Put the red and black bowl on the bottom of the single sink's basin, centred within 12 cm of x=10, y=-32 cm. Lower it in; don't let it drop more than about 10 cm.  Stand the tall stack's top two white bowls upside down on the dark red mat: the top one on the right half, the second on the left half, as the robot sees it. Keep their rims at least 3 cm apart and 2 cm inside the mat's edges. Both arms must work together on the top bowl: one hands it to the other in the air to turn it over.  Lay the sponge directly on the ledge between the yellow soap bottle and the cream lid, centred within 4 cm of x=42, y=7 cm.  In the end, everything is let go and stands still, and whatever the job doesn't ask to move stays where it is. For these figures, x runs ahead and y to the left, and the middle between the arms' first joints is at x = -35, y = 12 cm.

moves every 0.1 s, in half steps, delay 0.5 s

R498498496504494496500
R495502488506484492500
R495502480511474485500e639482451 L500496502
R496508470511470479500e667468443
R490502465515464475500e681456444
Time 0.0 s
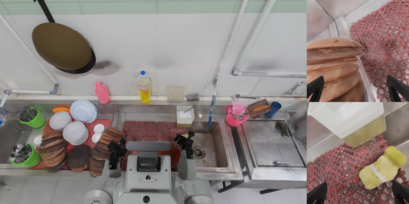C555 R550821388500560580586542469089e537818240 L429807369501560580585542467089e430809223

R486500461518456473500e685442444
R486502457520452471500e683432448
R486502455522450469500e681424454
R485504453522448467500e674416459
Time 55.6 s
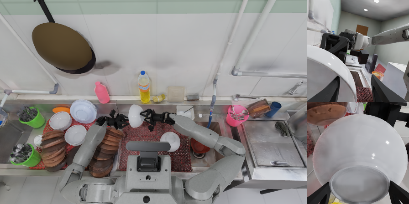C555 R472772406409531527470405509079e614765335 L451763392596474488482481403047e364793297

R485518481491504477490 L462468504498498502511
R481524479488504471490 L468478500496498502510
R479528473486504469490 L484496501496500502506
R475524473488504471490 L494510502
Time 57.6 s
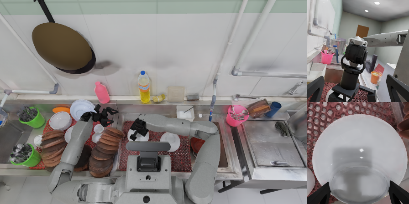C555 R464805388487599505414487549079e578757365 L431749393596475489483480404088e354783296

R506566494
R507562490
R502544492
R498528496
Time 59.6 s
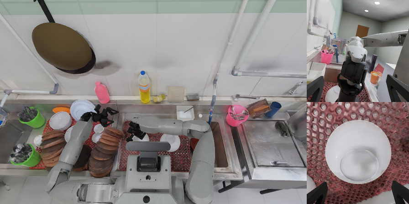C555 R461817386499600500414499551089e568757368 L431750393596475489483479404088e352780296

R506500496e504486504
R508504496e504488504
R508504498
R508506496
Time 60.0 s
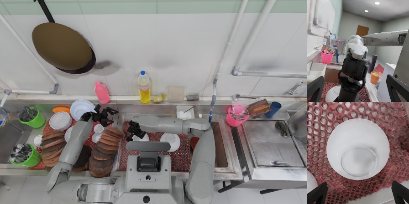C555 R461813387499600502414498551089e568754369 L431749393596475489483479404088e352780296

R506508494
R506510494
R506506496
R504504498
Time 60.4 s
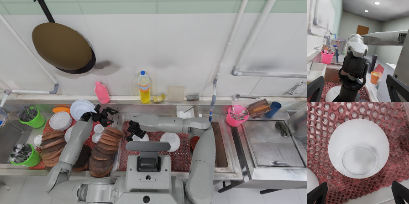C555 R461811388499600502414498551089e569752370 L431749393596475489483479404088e352780296

R504502498
hold
hold
hold
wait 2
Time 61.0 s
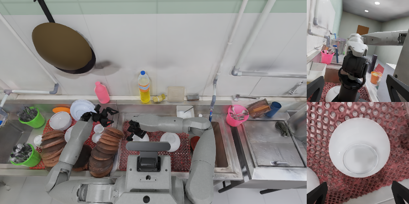C555 R461812388499600502414499551089e569752370 L431749393596475489483479404088e352780296

hold
hold
hold
hold
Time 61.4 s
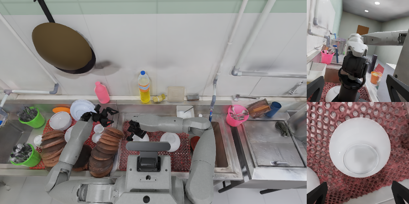C555 R462812388499600501414499551089e569752370 L431749393596475489483479404088e352780296

hold
hold
hold
hold
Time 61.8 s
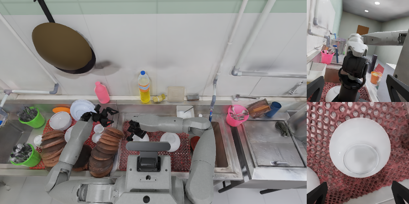C555 R462812387499600501414499551089e569752370 L431749393596475489483479404088e352780296

hold
hold
hold
hold
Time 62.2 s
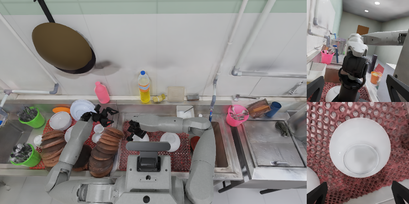C555 R462812387499600501414499551089e569752370 L431749393596475489483479404088e352780296

done
